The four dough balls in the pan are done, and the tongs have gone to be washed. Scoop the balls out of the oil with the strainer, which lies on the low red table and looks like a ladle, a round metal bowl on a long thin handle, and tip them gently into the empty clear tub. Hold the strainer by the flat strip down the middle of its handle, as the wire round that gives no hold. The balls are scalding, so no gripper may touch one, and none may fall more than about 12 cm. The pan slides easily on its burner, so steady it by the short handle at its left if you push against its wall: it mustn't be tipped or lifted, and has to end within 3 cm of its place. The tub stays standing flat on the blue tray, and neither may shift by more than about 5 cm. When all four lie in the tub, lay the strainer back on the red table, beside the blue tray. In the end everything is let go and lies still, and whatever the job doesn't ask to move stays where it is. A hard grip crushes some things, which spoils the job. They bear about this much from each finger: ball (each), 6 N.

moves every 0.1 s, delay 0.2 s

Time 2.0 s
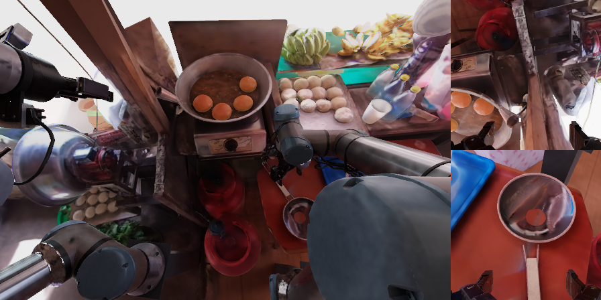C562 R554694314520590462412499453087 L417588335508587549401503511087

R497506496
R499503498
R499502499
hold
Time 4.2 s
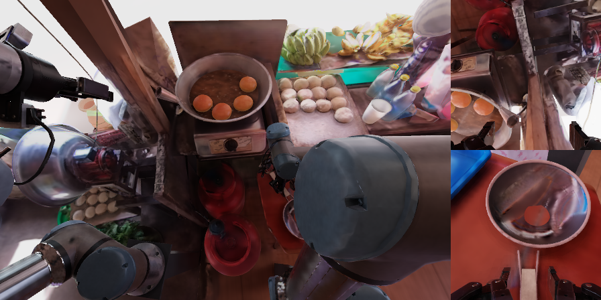C562 R555709308524588459414500449048 L417588335508587549401503511087

R502507496500500500460
R502504497500500500460
R501502498500500500460
R501501499
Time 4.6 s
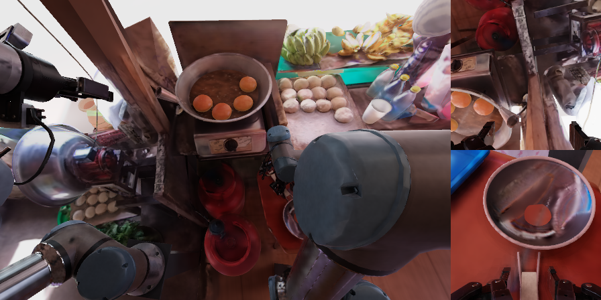C562 R556712307524588459414500449048 L417588335508587549401503511087

R500501499500500500463
R500501499500500500478
R500500499500500500492
R500500500500500500492
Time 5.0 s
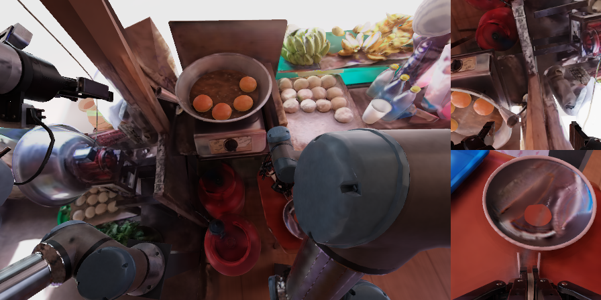C562 R556712307524588460414500449008 L417588335508587549401503511087

R500500500500500500494
R500500500500500500494
R500500500500500500494
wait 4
R500497498
R500494497
R500489494
R500484492
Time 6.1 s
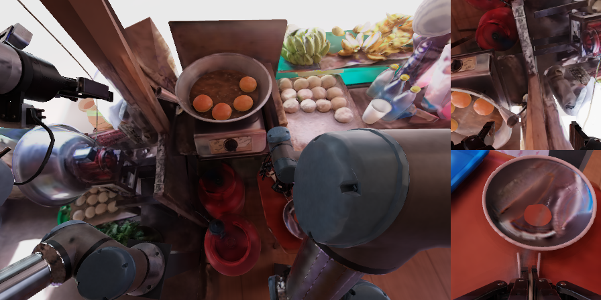C562 R556712306524588459414500449006 L417588335508587549401503511087

R501481491
R501479490
R501483492
R501482491
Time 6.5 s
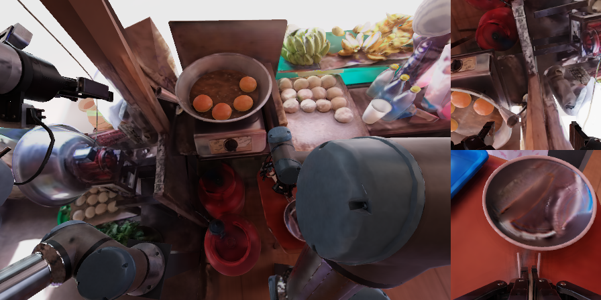C562 R556709304524588459414500449006 L417588335508587549401503511087

R500481491
R500485493
R500483492
R500482491
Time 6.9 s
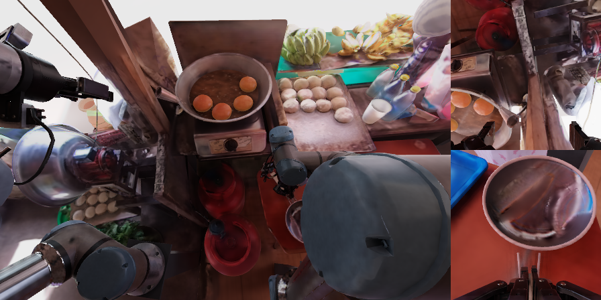C562 R556704302524588459414500449006 L417588335508587549401503511087

R500485493
R500489495
R500493497
R500496499
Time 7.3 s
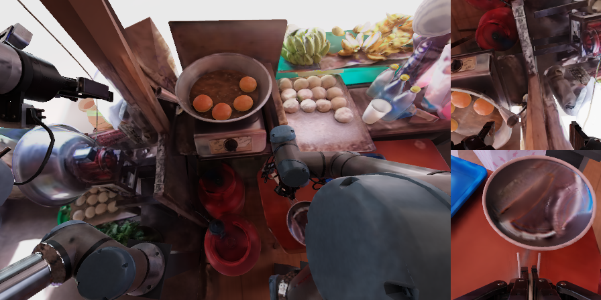C562 R556701300524588459414500449006 L417588335508587549401503511087

R500498499
R500499500
hold
hold
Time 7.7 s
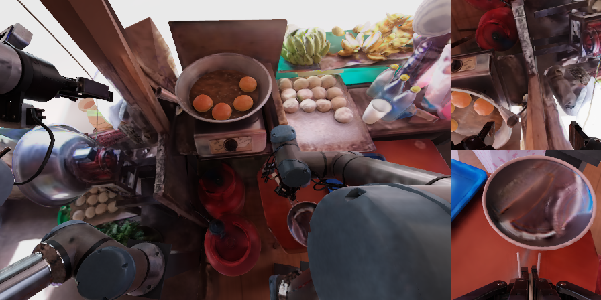C562 R556700300524588460414500449006 L417588335508587549401503511087

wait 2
R496495501501499500494
R483480501504497501494
R463457498507494503494
R442432490512491506494
R425411478515488508494
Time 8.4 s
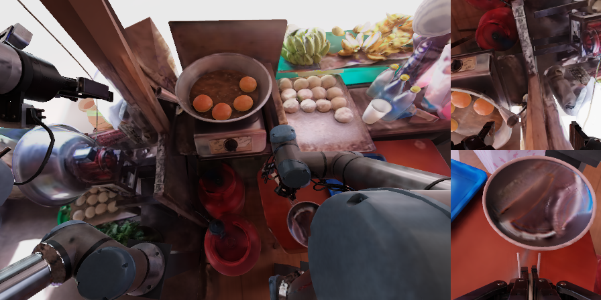C562 R555698299524589461414500449006 L417588335508587549401503511087

R437425478513490507494
R432417464514488509494
R433415451514487510494
R434413440514486512494
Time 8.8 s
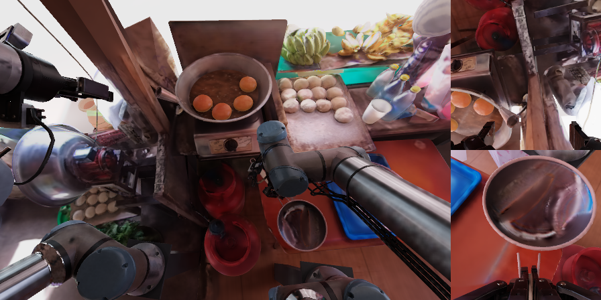C562 R540681296522593472419502442006 L417588335508587549401503511087

R442420435513487512494
R456437444510489510494
R472458459507493507494
R484475475504496504494
